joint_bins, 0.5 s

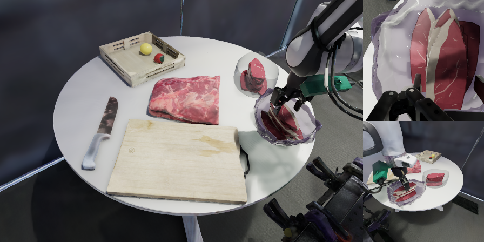R joints -2 21 -14 -140 16 160 -3, 456 -158 71, 0 0 -100, 43 90 0, 74. Camera 227 501 606, 54 -46 -71, -62 -78 3

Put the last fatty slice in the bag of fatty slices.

133 115 121 125 119 118 135 229
